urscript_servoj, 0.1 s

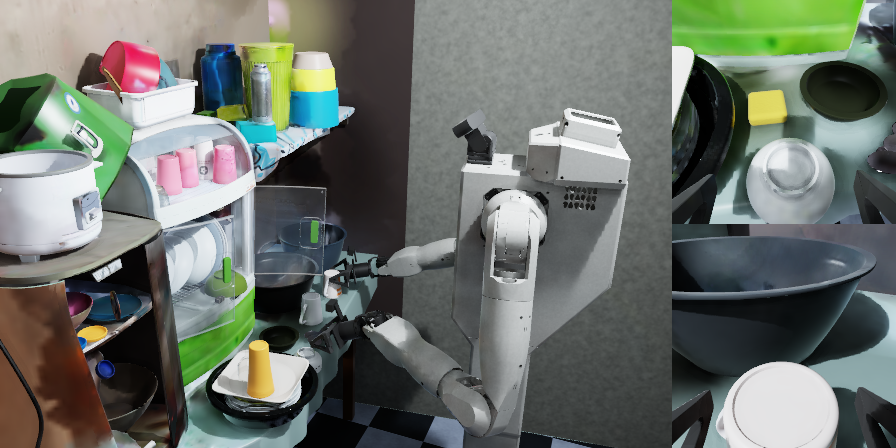R joints -6 -45 13 62 -45 15 25, 660 -530 85, 95 27 -16, 27 -96 1, 89. L joints -1 17 -39 -107 27 25 -38, 540 9 126, 90 -11 -42, -13 -99 0, 84. Torso joints -166. Base. Head -7 36. Camera 6 1618 1116, 27 -90 -34, -96 -29 0
servoj([-0.0960, -0.7801, 0.2342, 1.0885, -0.7863, 0.2548, 0.4423]) # right
rq_move(4) # right
servoj([-0.0152, 0.3046, -0.6746, -1.8592, 0.4792, 0.4332, -0.6570]) # left
rq_move(17) # left
set_torso([-0.166])
set_base([0.000, 0.000, 0.0000])
set_head([-0.1232, 0.6301])

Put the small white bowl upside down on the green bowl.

rq_move(0) # right
servoj([-0.0152, 0.3039, -0.6773, -1.8477, 0.4763, 0.4222, -0.6538]) # left
rq_move(16) # left
set_base([0.000, 0.000, 0.0001])
